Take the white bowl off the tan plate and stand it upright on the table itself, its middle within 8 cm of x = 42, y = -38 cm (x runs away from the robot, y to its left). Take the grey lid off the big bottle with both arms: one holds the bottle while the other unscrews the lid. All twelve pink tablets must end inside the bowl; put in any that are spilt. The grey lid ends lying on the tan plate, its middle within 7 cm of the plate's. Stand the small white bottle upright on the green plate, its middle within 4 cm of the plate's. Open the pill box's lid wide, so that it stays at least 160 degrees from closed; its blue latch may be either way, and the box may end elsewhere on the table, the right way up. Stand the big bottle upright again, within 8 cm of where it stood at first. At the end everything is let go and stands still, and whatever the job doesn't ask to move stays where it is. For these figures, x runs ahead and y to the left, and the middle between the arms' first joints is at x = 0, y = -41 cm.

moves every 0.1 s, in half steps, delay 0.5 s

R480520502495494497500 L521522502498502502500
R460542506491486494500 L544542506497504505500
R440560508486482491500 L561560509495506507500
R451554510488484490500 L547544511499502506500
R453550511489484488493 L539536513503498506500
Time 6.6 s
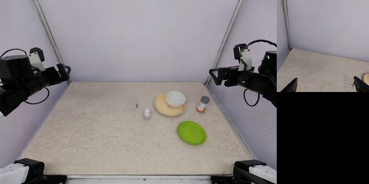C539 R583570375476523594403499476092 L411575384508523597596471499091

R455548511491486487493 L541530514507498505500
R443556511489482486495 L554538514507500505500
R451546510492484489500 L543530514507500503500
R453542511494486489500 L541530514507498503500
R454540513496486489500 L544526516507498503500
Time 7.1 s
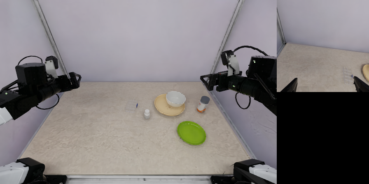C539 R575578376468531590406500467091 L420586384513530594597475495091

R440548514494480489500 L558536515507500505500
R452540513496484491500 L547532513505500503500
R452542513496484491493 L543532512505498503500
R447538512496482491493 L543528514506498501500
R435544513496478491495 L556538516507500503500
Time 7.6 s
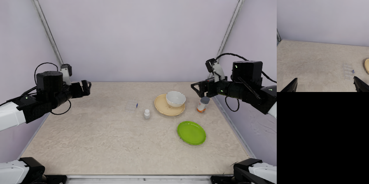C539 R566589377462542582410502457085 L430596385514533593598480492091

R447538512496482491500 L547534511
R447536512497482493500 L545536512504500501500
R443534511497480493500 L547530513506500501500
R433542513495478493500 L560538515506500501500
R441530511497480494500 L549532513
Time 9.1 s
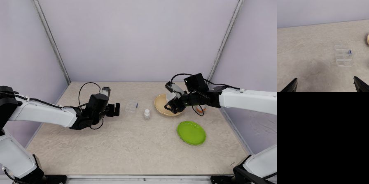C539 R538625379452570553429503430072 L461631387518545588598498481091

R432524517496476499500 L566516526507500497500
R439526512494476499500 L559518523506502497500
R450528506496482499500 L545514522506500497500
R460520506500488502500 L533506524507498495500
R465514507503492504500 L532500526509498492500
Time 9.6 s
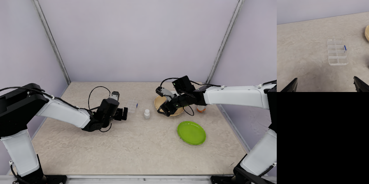C539 R528634381450576542437501422066 L471641389520547586597501477091

R465508509505492505500 L527498523509498492500
R470504512505494507500 L527492521509498492500
R472502512505494507500 L525488522509498492500
R474498511505496507500 L522486520509498492500
R475500509505496505500 L520488521509498492500
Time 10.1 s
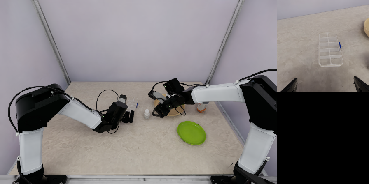C539 R521643382450579534443499418066 L478650391520549585597503475091

R475502509503496506500 L518490521509498492500
R477504507503496506500 L516490521509498494500
R481500506503496504500 L516484519507498495500
R481494506503496506500 L516480517507498495500
R483490505503496506500 L513476516507498495500
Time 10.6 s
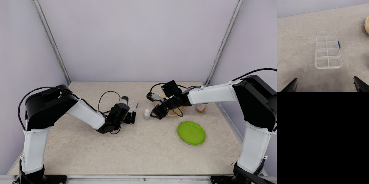C539 R519645383449579535444500417066 L480653393521548585597503475091

R483490505503496506500 L513478514507498495500
R484492503503496504500 L511480512507498495500
R484492503 L511480512507498495500
R484492503 L511480514507498495500
R484492503 L511480512507498495500
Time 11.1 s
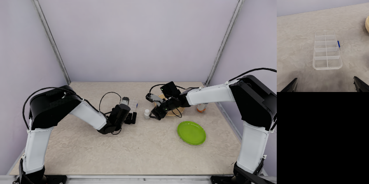C539 R519647384449579534444500417066 L481654393521548585597502475091

R484492503 L509482513507498495500
R484492503 L511480512507498495500
R484492503 L509482513506498497500
R487490505 L509482513506498497500
R489488506 L509484513506498497500
R493490505 L510484510506498497500
R496494503 L510484510506498497500
L511484512506498497500
L509484513506498497500
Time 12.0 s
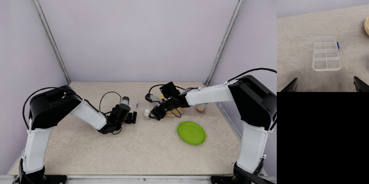C539 R517647384448578534445500416066 L482653394521547586597502475091

L509484513506498497500
L509484513506498497500
L509484513506498497500
R491514506 L516494531506498497500
R482528514 L524506550506498497500
R473540517 L524524559
R469546518 L511538559
R469540520 L502534544
R470534524 L503520534
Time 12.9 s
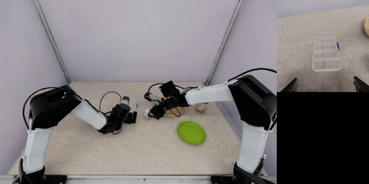C539 R516646384447577535446500416066 L482653394521547586597501475091

R476524523 L506500521
R483516520 L507492515
R492506512 L502492512
R498500509 L502492510
R501498506500506502494 L502494510502502498494
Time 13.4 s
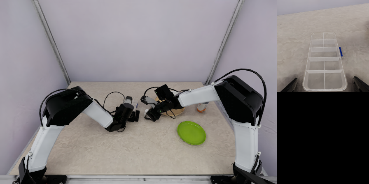C539 R511655387447578532448500415066 L485661402519546587597502477091

R501498506500506500494 L502494510502502498494
R503500504500506500489 L500494510502502498489
R503500504500506500489 L500494510502502498489
R503502504500506500489 L500494510502502498489
R505502503500506500489 L500494510502500498489
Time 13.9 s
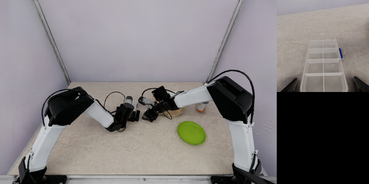C539 R508657389446577533448500415065 L486660403520546587597502477091

R505502503500506500489 L500494510502500498489
R504502501498506500489 L500494510502500498489
R504504501498506498489 L502494508502502500489
R506504501498506498489 L502494508502502500494
R504504501498506498489 L502494508502500500494
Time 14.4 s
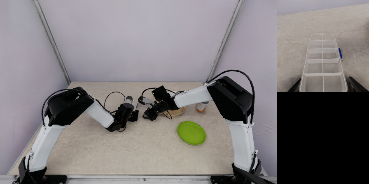C539 R508657389445577533448500415046 L486660403521546587597501476071

R504504501498506498489 L502494508502500498494
R504504501498506498494 L502494508502500498504
R506504501498506498494 L502494508
R503474504503506504494 L502494508
R502444508510506508504 L502494508
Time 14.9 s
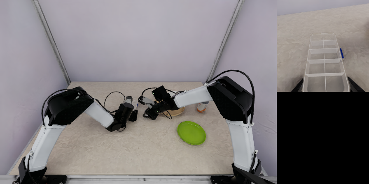C539 R508657389445577534448500415033 L486660403521546587597501476066

R498420511512506512500 L501496506
R524408499514512511500 L498486490502504498500
R548400487514518511500 L496478470502508500500
R559416480512520510500 L495476464502508500500
R575444475507524507500 L493472444502512500500
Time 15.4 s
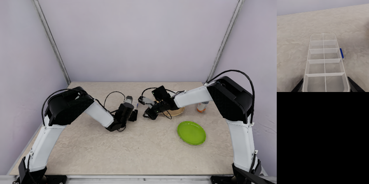C539 R508657389445577534448500415033 L486660404521545587597501476066

R583472474503528504500 L497468433502516500500
R590490468498530500500 L500466427502520498500
R598490471498532500500 L508466417504524497500
R599480473502534502500 L511466412503526495500
R597480473502532502500 L510468415505526495500
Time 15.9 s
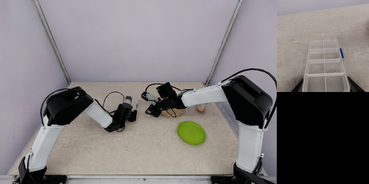C539 R512644386443571540444502417033 L484660402522546586597502475066

R598482471502534500500 L510468413505528493500
R598486471500534500500 L510466415505528493500
R598494469498532498500 L508466417505526493500
R603500464496532499500 L512468414505526493500
R606504459495532497500 L511472410505528493500
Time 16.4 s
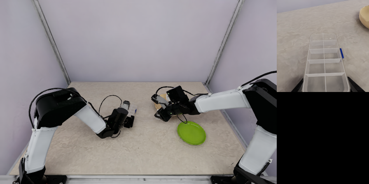C539 R525645379449574545435501424033 L482659390530548583594503465066

R604508457493532495500 L508478413505526493500
R603510454493532495500 L505482411505528495500
R605512453493532495500 L506482413505528493500
R605518451491532494500 L504480416505526493500
R606526449491532494500 L505480409505528493500
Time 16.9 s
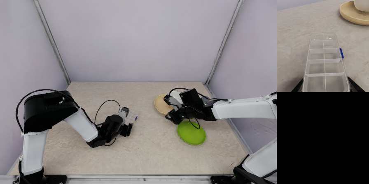C539 R540641373455573552424500435033 L483658376542547578588502452066

R599534452491530494500 L505480409504528491500
R589542454489528494500 L504480416504526491500
R565554465491520494500 L503486430503522493500
R540556476493514493500 L503486444503518493500
R527558483495510495500 L503488453503514493500
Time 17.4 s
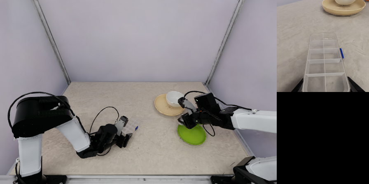C539 R556640366463573557415499447033 L482659360553548570579502439066

R521542492497508496500 L501488463503512493500
R516534499500508498500 L500492467503510493500
R515526501502508500500 L496498470501508496500
R516528499502508500500 L494504469502510498500
R518528497500508498500 L494510469500508500500
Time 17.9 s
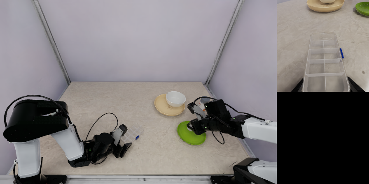C539 R566646360470576557411499455033 L483660348562547563571502429066

R518528497500508498500 L491510475500506502500
R516528497500508498500 L492506479
R517532495500508498500 L493502483
R519528494500508498500 L491504483
R517522495500508498500 L491504483
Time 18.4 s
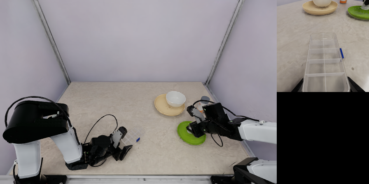C539 R566650360471577557411499455033 L484659345566544561568500427066

R518514497500508498500 L491504483
R518514497500508498500 L491504485
R519516494500508498500 L489504486
R519516494500508498500 L491504485
R519516492500508498500 L491504483
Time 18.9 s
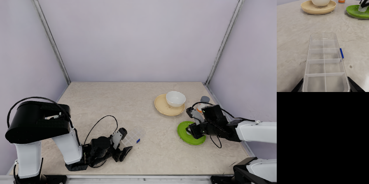C539 R566653360471577557411499455033 L484659344566544561567500426066

R519516492497508496500 L489504486
R519516492497508496500 L489504486
R519516492497508496500 L489504486
R519516492497508496500 L491504483
R519516492497508496500 L489504486
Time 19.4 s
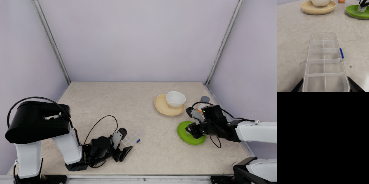C539 R566652361470576558411499455033 L484659344566544561567500426066

R519516492497508496500 L491504487
R519516492498508498500 L494500491
R513512493498506498500 L494500491
R508504498 L494502491
L494502491
L494502491
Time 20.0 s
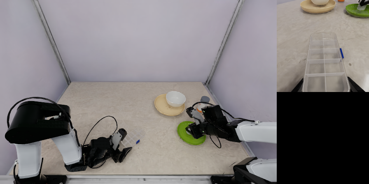C539 R566653361471576558410499456033 L484659343566545560567500426066

L494502491
L494502491
L494502491
L497500493
L497500493
L497500493
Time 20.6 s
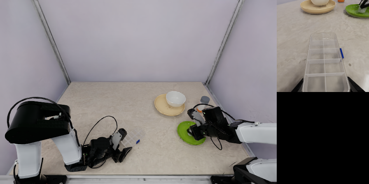C539 R568655360473577557409500458033 L484659343567544560567500426066

L497500494
L497500494
L497500494
L495500495
L497500494
L497500494
L495500495
R500498500500500500533 L497502494
R500498500502500500533 L497504494
R500498500500500500525 L497504494
L495504495
L497504494
L497502494
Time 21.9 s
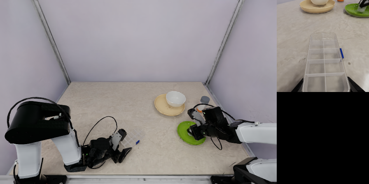C539 R568655360473577558409500458037 L483659343567544560567500425066

R497470505511500506500 L495502495
R494440511522500510500 L495502495
R494428513527500513500 L495502495
R492424510529500513500 L497502494
R489432504529500513500 L495502495
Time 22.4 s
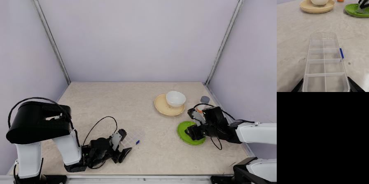C539 R568655360474577558409500459065 L483660343567544560567500425066

R487454498520500510500 L497502494
R463476487514494508500 L497502494
R436494476507490505500 L497502496
R414504466503486504500 L497500496
R414508464503488504494 L497502496
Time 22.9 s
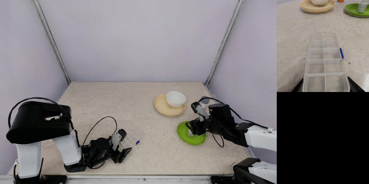C539 R567640364468562572409500460065 L483660343567544560567500425066

R421510469503494504494 L497502496
R423510470505496503495 L497502496
R448506484505500503500 L497502496
R446502484507500505500 L497502496
R440496485507500507500 L497502496
